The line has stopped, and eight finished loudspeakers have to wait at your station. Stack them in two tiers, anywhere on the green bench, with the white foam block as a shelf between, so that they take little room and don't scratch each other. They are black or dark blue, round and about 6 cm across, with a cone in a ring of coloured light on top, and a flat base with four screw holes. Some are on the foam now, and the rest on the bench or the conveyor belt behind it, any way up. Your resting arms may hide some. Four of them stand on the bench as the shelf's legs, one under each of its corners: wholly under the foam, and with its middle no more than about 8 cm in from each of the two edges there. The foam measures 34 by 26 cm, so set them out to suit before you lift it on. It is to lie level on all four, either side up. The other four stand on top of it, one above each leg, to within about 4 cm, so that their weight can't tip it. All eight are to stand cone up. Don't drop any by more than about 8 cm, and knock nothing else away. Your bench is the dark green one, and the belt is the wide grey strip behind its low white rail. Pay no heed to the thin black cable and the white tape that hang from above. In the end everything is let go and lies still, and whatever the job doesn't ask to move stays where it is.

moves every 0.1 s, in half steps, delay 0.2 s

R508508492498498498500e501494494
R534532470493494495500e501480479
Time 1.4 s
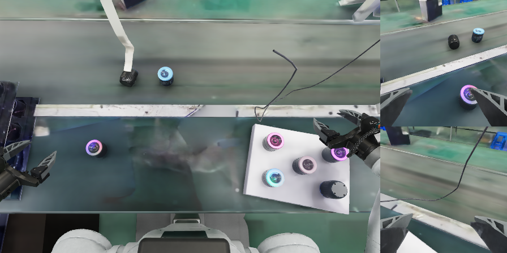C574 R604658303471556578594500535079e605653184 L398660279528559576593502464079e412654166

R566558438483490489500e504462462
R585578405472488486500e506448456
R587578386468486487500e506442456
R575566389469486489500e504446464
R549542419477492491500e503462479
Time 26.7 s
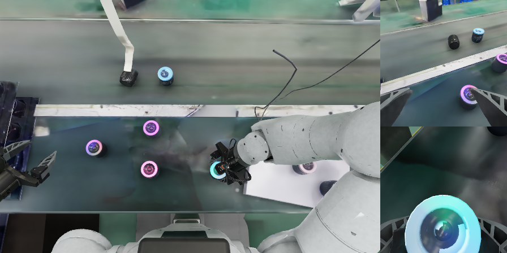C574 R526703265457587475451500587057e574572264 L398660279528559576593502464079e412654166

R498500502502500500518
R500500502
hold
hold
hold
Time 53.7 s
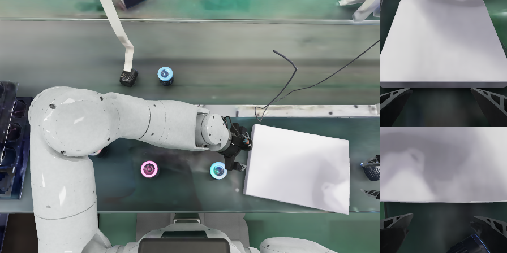C574 R647691260466594507520500598078e617587214 L552691279563577487480500402079e455585277

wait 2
R498512500 L502512500
R496524501 L504524499
R494530499 L504530499
R494530499 L504530501
R494530499 L504530501
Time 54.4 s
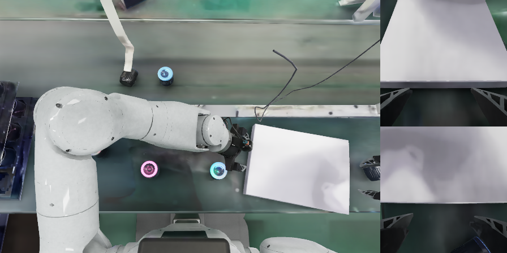C574 R646694260466594507520500598078e617588214 L553694279563577487479500402079e457586278

R494526501 L504528501
R490524502 L508526498
R488524503 L512526497
R486524503 L512524497
R484516504 L512516499
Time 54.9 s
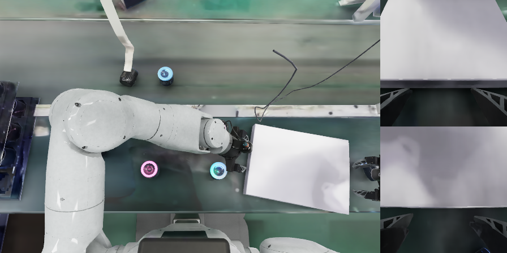C574 R645700260466594507520500598078e618591214 L555700279563577487480500402079e460591279

R482508504 L514508499
R480502502 L518502498e521498495
R482498504 L520500498e523498495
R486496503 L514496499
R485496505 L510492498
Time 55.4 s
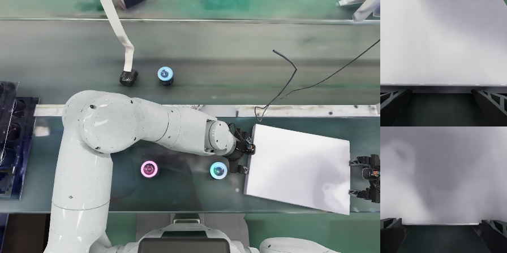C574 R642703260467594506520501598078e619591214 L558704278562577487480500402079e464594280

R487482507 L508480498
R487470507 L508466498
R487448507 L510438498
R487430507e483460481 L510420498
R490420509e481458480 L512410499
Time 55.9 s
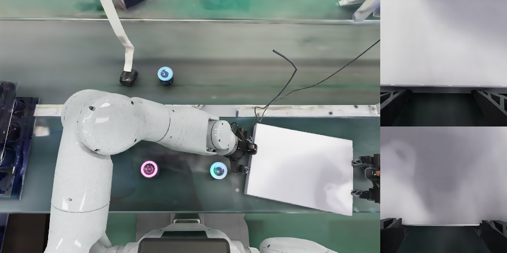C574 R641699260468594506520501598078e617588214 L558700278561578487480499402079e464591278

R490420510 L512410499
R490454509 L512442499
R488486509 L512474497
R483500508 L507490496
R485500507 L507490496
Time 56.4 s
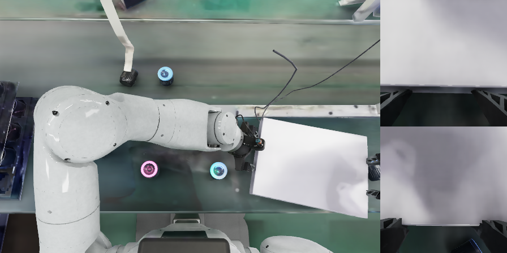C574 R642684260468595506521501598078e613579211 L558685278562578487480500402079e459581275

R485500507 L510490498
R487500507 L510490498
R487500507 L510490498
R485500507 L510490498
R476496512 L498488498
R464494514 L485484499
R458492516503498505500 L480482501499498494500
R458490516503498505500 L479484499499498494500
R457490518505498505500 L480486501
R457490518505498505500 L480484501501498494500
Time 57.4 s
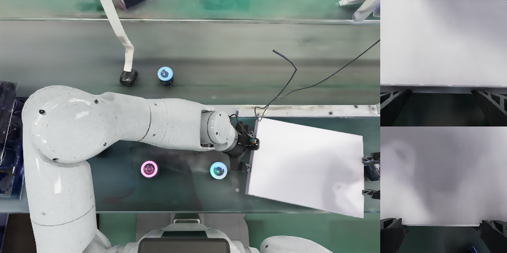C574 R637683260468594505520502598078e612578210 L554684278562577487480499402079e455580275

R464492514503498505500 L487484499
R464496514503498505500 L485488499
R461498517503496505500 L482490500
R456498516504496507500 L478492501
R456496516503498505500 L479492499499498494500
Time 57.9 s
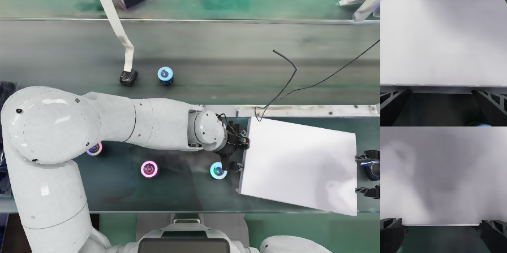C574 R631682262467594506519501598078e610575209 L547683279564576488482500402079e450578274

R456496516503498505500 L479492499499498494500
R456496516503496505500 L477492499
R466498514503498505500 L487490499
R466498514503498505500 L487490499499498496500
R460498515503498505500 L484490500501498494500
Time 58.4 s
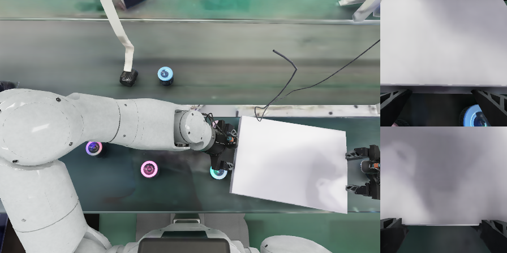C574 R624682264465593505518501598078e609574209 L540683279565576488483500401079e444577273

R456496516503498505500 L478492501501498494500
R456496516501496506500 L477492499
R455496516502496508500 L477492499
R454498515504498507500 L477492499499498494500
R465498510503498505500 L487492497
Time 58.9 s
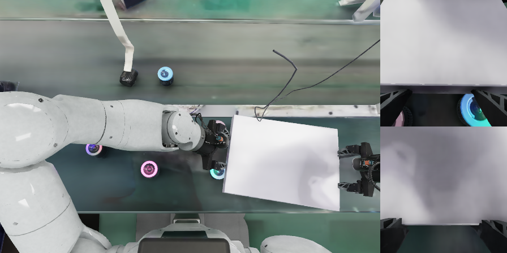C574 R618682266464593505516501599078e609573209 L534683280566575490484500401079e438576271

R465496510 L487492499
R460496513 L484490500
R456496514501496506500 L477490499
R456496514502496508500 L477492499501498494500
R456498512502498508500 L477492499499498494500
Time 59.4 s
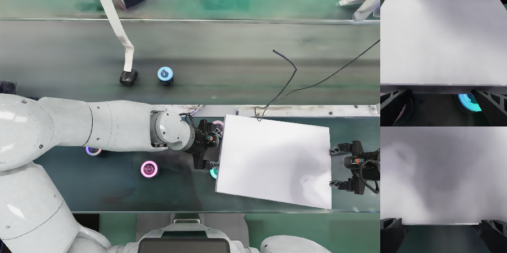C574 R612682267463593505515501599078e608572209 L528683280567574490485500401079e433575270

R453500511501498506500 L477494497
R463498510 L487492499
R465498510501498506500 L489492496501498496500
R459498511501498506500 L483490498
R453498511503498505500 L477492499499498494500
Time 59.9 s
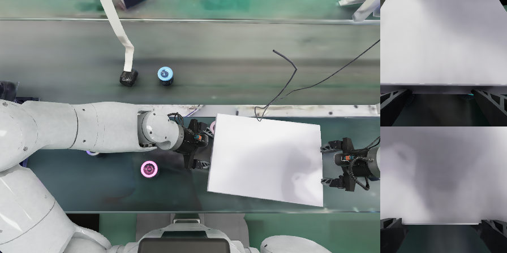C574 R606682269461592505514501599078e608572209 L521683281568573491487500401079e428575267

R453498511504496507500 L477492499499498494500
R455496510502496508500 L479492499
R456496512501498506500 L477490499
R463498508 L487492497
R463498508501498506500 L487492497499498494500
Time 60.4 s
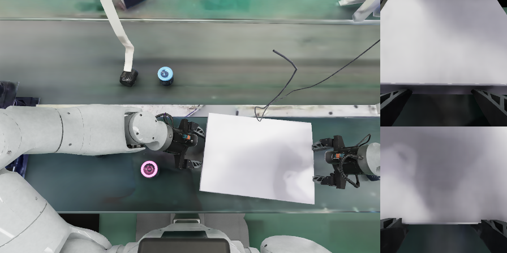C574 R599682271460591505512500599078e608571209 L514683281569572492488500401079e422575265

R459498509501498506500 L483492498501498494500
R453498511502496508500 L477492499
R453498509502496508500 L477492499
R455498508501498506500 L479492499499498494500
R455498508499498506500 L479492497499498494500
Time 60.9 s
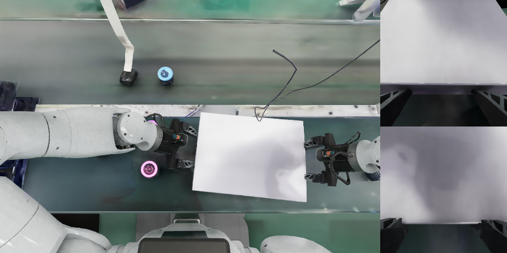C574 R593682272459591505511500599078e608571210 L508683282570571493490500401079e418575262

R462498506499498506500 L487492497
R462498506501498506500 L487492497
R459498507502498508500 L483492498501500494500
R455496508502496508500 L479492499499498494500
R455496508501498506500 L479492497
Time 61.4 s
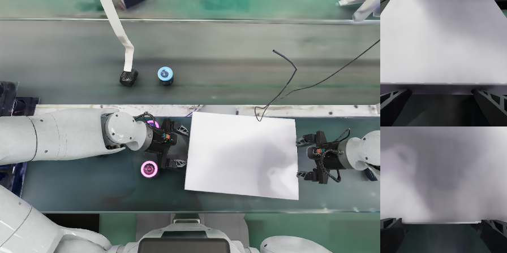C574 R587682274458591504510500600078e608572211 L502683282571570494491500400079e413575258

R455496508499498506500 L479492499
R452498507500496508500 L477492499501498494500
R462498505501498506500 L487492499
R464498504501498506500 L489492496
R460496505499498506500 L485490497
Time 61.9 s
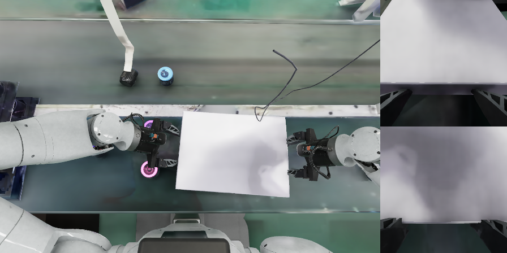C574 R580682275456590504508500600078e609573212 L494683283572569494492500400079e408575255

R455496508499498506500 L479490499499500494500
R453496509502496508500 L477492499
R453496509502496508500 L477492499501498496500
R454496506499498506500 L479492499
R466496504 L491492496
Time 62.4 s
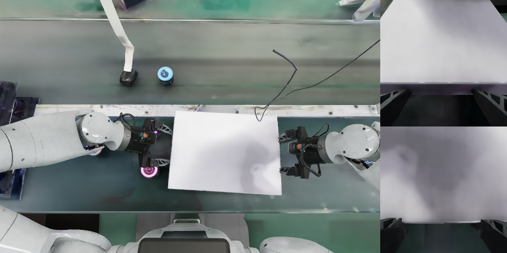C574 R573682277455589503507500600078e610574214 L488683283573568495493500400079e405576251

R464496504501498506500 L489492498501498494500
R458496505501498506500 L483492498501498494500
R454496504500496508500 L479492499
R454496506500496508500 L480492501499500494500
R454496506499498506500 L480492501501500494500
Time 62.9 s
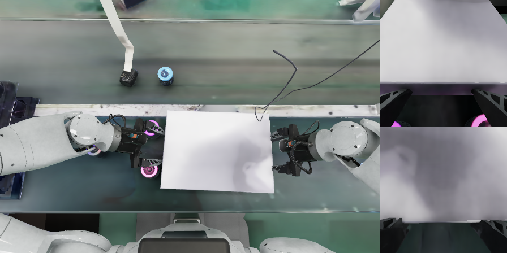C574 R567682279454589503506500600078e611576216 L482683283574567496495500400079e402576248

R454496506501498506500 L479492499
R464496502501498506500 L489490498499498496500
R464496502499498506500 L489492498
R460496505500498508500 L485492499501498494500
R456496504500498508500 L481492498501498494500
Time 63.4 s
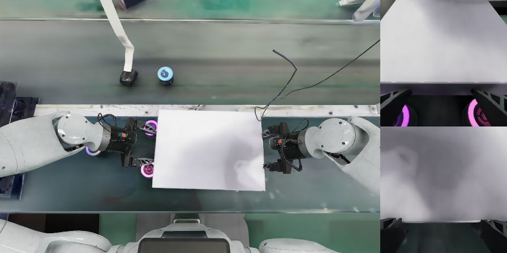C574 R561682280453588502504500600078e612578219 L475683284575566497496499400079e399577244

R456496504499498506500 L481492498501500494500
R454494504499496506500 L480492501501500494500
R454494504500496508500 L480492501
R466496502501498506500 L489492498
R466498502 L491492498501498496500
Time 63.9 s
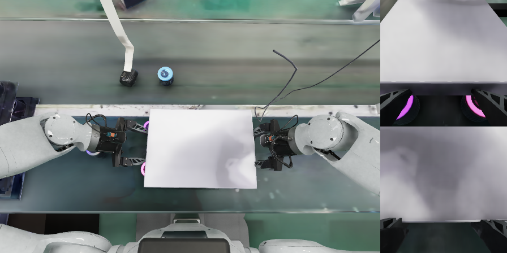C574 R554682282451587501503500600078e613580223 L468683284576565498498499400079e397578241

R462498503499498506500 L487494497501498494500
R455498502500496508500 L481496498501500494500
R458498503499498506500 L482496500501500494500
R458498503499498506500 L482496500501498494500
R458498503499496506500 L481496498501498494500
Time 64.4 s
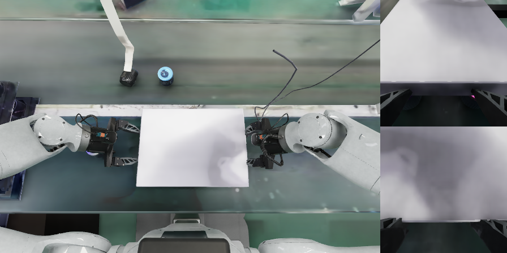C574 R547683283450587501502500600078e613582227 L462683284577564499499500400079e395578239

R467498501 L491494498
R474506502 L498502500
R476516501 L500512500
R481514498 L505512497
R485508499 L511506495
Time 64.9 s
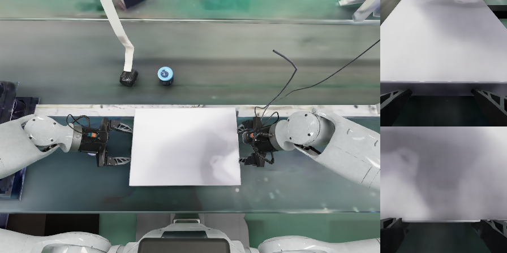C574 R542685284449586501500500600078e612583232 L456685285577564500500500400079e393580238

R500502500 L502500498
R513498501 L489498498
R513498501 L487498499
R519486504 L482486502
R523472501 L480470501
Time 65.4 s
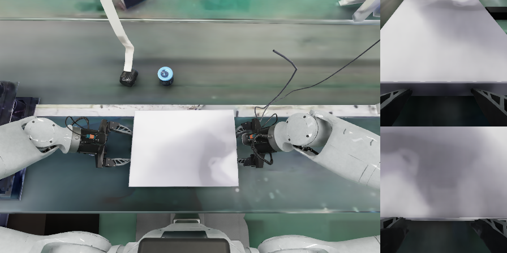C574 R542687284447585500500500600078e612583232 L455687284578562499499500400079e393581238

R526432506 L474432504
R528398506 L472400504
R519428510 L483430506
R509474512 L495478505
hold
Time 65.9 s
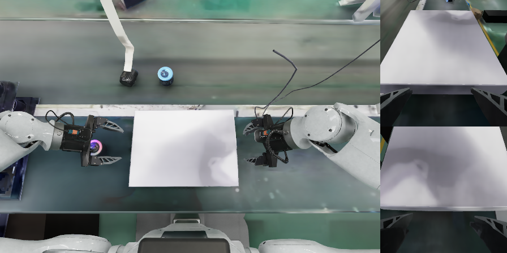C574 R547673283447585499500501600078e612580224 L449673284579562499500499400079e395574232

hold
hold
L482506504502496498500e493508497
L436526515502488500500e480524494
L378556515500480502500e467544491
L350576499499476504500e462554488
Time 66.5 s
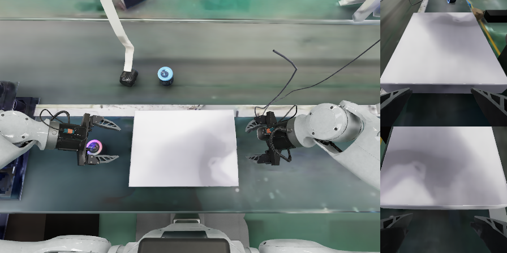C574 R548672284447585500500500600078e612579222 L446673285579561502501501400079e394574230

L356580479497478507500e466552487
L400558475495484505500e479536490
L456526487497492503500e491516496
L489506498
hold
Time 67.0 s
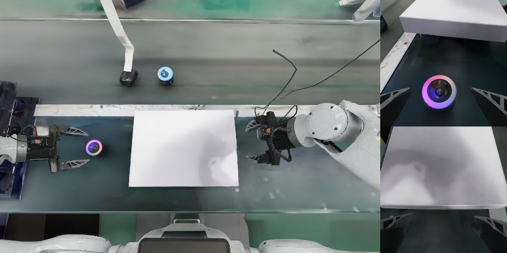C574 R548672284447585500500500600078e612579222 L417687284576564513517500401079e388584228

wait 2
L503512503
L508522506
L510526508
L508522508e486530491
L510522506e485530489
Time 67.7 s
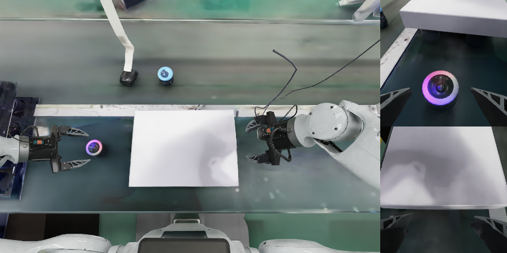C574 R548672284447585500500500600078e612579222 L418691284575564513517500402079e386587228

L513522505
L513524505
L513528501
L513526501
L515526501
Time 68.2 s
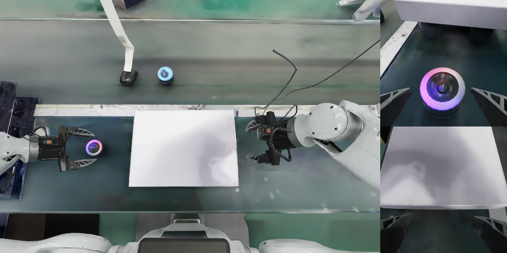C574 R548672284447585500500500600078e612579222 L420697285575564513517500401079e384593227

L513524501
L511520502
L509518502
L504512501500500500460
L502504500500500500460
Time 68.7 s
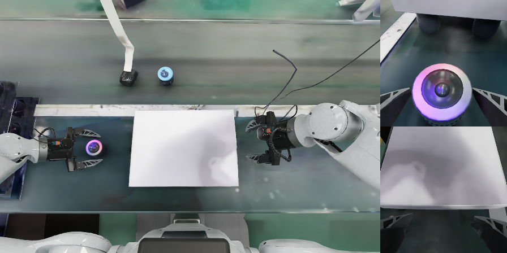C574 R548672284447585500500500600078e612579222 L423702286575564513517500401079e382599227

L500500500500500500460
L500500500500500500460
L500500500500500500460
L500500500500500500460
L500456500
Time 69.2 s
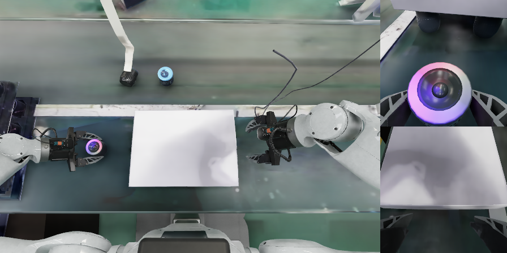C574 R548672284447585500500500600078e612579222 L423703286575564513517500401057e382599227

L500410500
L498388502
L500390498
L500434498
L498478500
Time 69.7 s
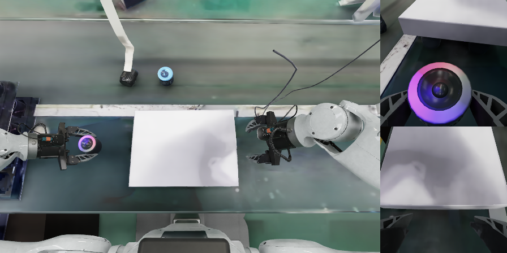C574 R548672284447585500500500600078e612579222 L424686286576564513517500402057e386586227

hold
hold
hold
L519486520502498500490e508488508
L570454566508490498490e533460527
L636428600511484495490e565430553
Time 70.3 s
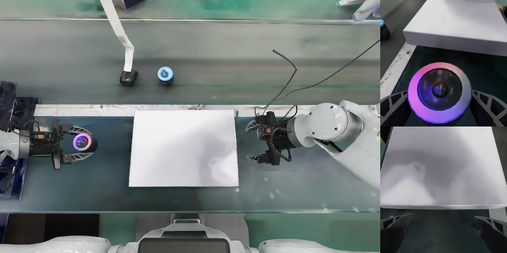C574 R548672284447585500500500600078e612579222 L424681287575564514518500402057e391579227

L689436590505484497490e594420573
L706474548494488499490e608430580
L684510499486494503490e601452574
L621526475486498503490e571474550
L552518478492502502490e530492522
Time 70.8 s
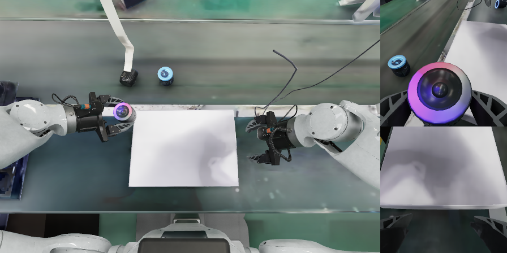C574 R548672284447585500500500600078e612579222 L461668307573562529534504406057e407565239

L512508491
hold
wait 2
L500514500
L500526500
L500530500
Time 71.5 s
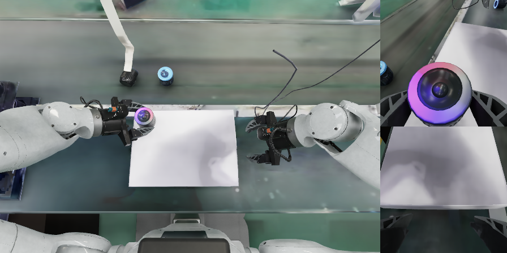C574 R548672284447585500500500600078e612579222 L472671304572564526534500406057e415562245

L500522500
L500516500
L500508502500500500522
L500502502500500500522
L500500502502500500519
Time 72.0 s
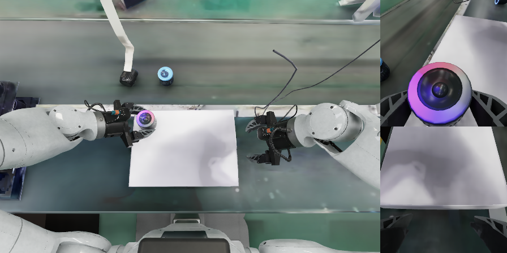C574 R548672284447585500500500600078e612579222 L472677304572565526534500406058e415565249

hold
hold
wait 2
L491468496
L482436492
L477418499
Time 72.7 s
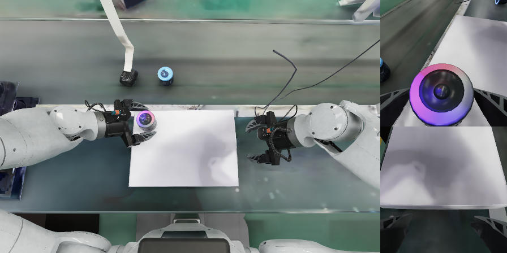C574 R548672284447585500500500600078e612579222 L472676304572564525533500406078e415564248

L475418498
L475418498
L475418498
L486450501
L493480506
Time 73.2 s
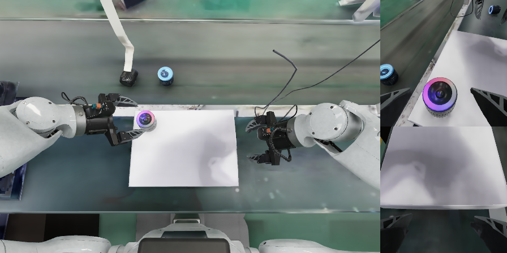C574 R548672284447585500500500600078e612579222 L466657301573564525533499406078e415556233

L498496502
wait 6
R509504504500502498500e500502500
R539514518496510493500e503506503
R582530535493520485500e504510509
R623542544489530478500e505516515
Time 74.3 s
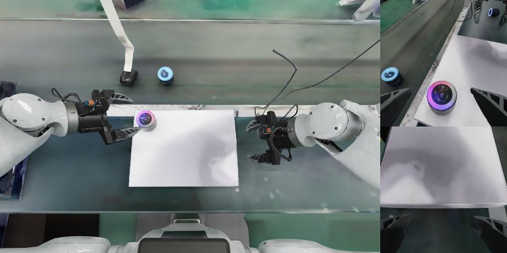C574 R550672285448586500502500600078e612579222 L465653302572564526534500406078e416555228

R657552542483538471500e508520517
R688558533478546468500e509524521
R708558514476552465500e509528521
R725556488473558461500e510530518
R727546463471560462500e510530518
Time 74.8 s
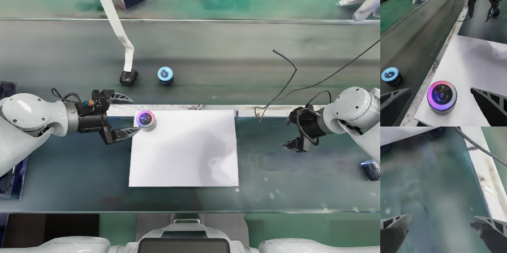C574 R587683294471596501534510593078e613583226 L465653302572564526534500406078e416555228

R720534440469560462500e508530517
R706522423471560462500e507530515
R681510414474556465500e509528510
R654498410477550470500e508526508
R621492419482542473500e505522505
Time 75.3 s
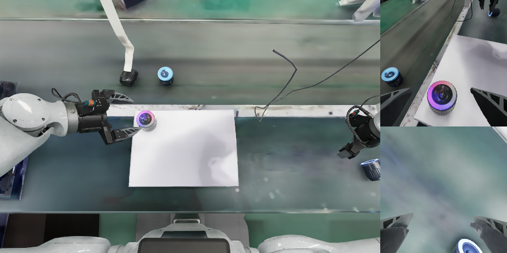C574 R642691282501598482580510559078e615590230 L465653302572564526534500406078e416555228

R588492435485530479500e505516503
R550494460491518490500e502510502
R521500483497508497500e502504500
R505500495
hold
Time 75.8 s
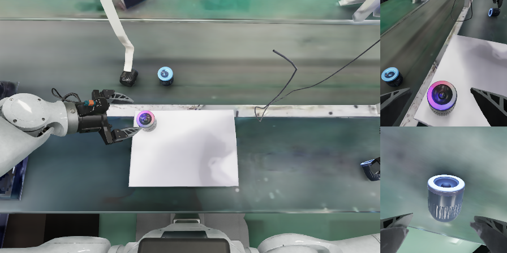C574 R666689267511594468594500534078e617595232 L465653302572564526534500406078e416555228

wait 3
R500530498
R502558498
R500574492498504500500
R502572491
R502552491
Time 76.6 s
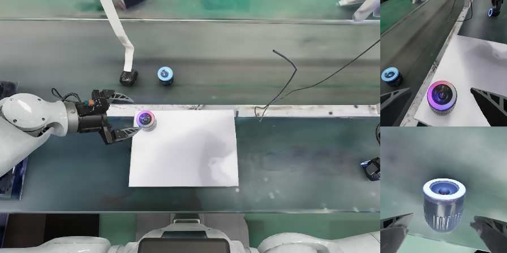C574 R666696267511594468594500533078e617598233 L465653302572564526534500406078e416555228

R503532493
R502512500500500500460
R502504500500500500460
R500500502500500500460
R500500502500500500460
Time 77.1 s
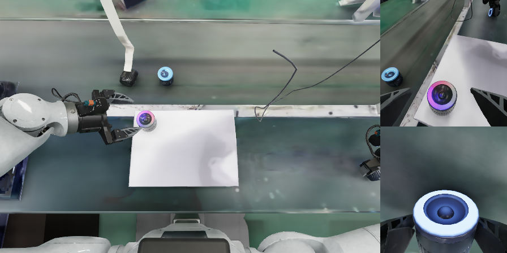C574 R666705265511594467595500532061e617604235 L465653302572564526534500406078e416555228

R500500502500500500460
R500500502500500500460
R500474502
R500450502
R501436504
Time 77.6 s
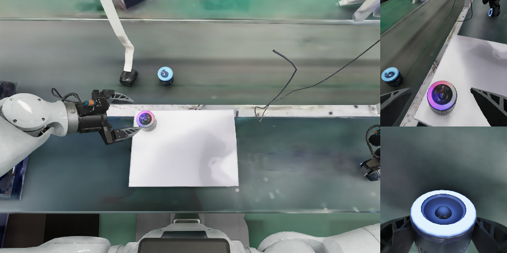C574 R666705265511594467595501532057e617603235 L465653302572564526534500406078e416555228

R501436504
R501460506
R501484506
hold
hold
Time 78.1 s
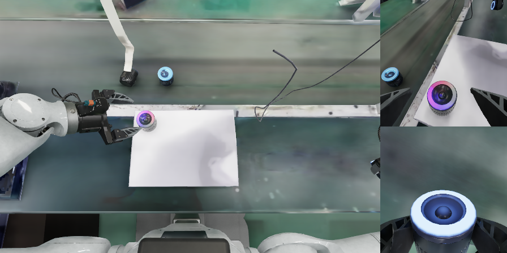C574 R666693266511594468595500532057e617597232 L465653302572564526534500406078e416555228

hold
R493500504500498502490e500498498
R475502518504490507490e498494500
R449508536508480517490e497490503
R420510555510470526490e494488508
R394508565513462532490e492484512
R366506571515456540490e489480515
